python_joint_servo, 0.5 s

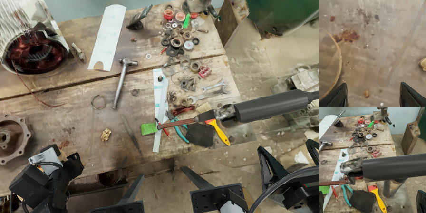R joints -43 58 102 -87 -35 -25, 189 -246 416, 83 0 -55, -2 -100 -3, 98. L joints 33 63 39 -34 9 9, 243 327 102, 51 14 -85, 36 -93 6, 56. Camera 235 -4 757, 22 -4 -97, -16 -99 0
right.servo_j([-0.747, 1.007, 1.787, -1.514, -0.604, -0.435])
right.gripper.move(0.098)
left.servo_j([0.583, 1.106, 0.674, -0.598, 0.164, 0.152])
left.gripper.move(0.056)

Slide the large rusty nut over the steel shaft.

left.servo_j([0.035, 1.424, 0.941, -0.679, 0.100, -0.002])
